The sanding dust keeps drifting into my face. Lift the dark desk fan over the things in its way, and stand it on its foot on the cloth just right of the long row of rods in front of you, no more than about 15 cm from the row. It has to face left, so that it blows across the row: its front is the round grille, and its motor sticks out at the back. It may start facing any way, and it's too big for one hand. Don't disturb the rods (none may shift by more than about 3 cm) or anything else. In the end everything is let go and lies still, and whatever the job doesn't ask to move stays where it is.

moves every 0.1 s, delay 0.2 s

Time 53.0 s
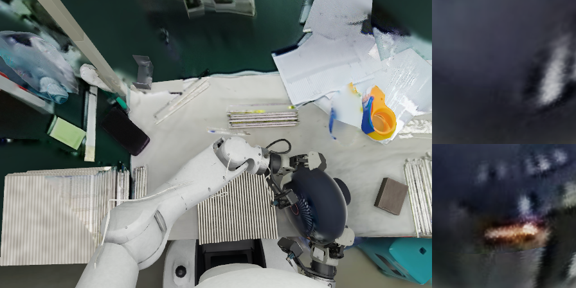C581 R574699229522500597529404494122e565629128 L568700259595524481472593477121e455645224

R494499504502500500500 L510497489500505499500
R494499505 L508498490500504499500
R494499505 L507497490500503499500
R494499505 L506497489
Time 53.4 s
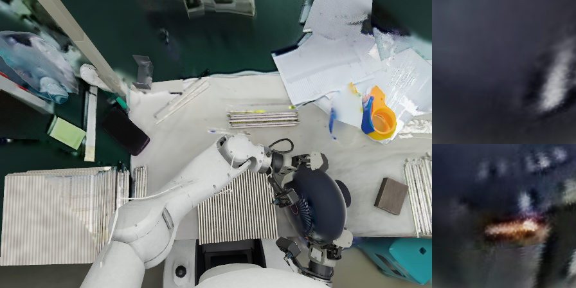C581 R574699229525499597528404491122e558630129 L569701259595524479472594479121e458644225

R494499505 L506497489
R494499505 L506497489500503499500
R494499505 L506497489500503499500
R494499505 L506497489500503499500
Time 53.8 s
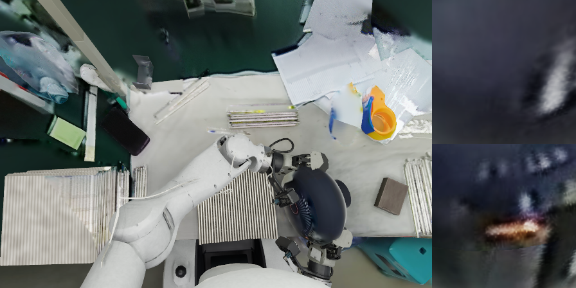C581 R574699229526499597528404491122e557629129 L569701259595524479472593478121e459643225

R494499505 L506497489500503499500
R494499505 L506497489500503499500
R494499505 L506497489500503499500
R494499505 L506497489500503499500
R494499505 L506497489500503499500
R494499505 L506497489500503499500
R495499501498498499500 L506497493502504499500
R496500498496497498500 L506498496504504499500
R497500493497497499500 L503498499503504499500
R500500490 L499498502
R503500488 L490499507
R504501487 L484499509
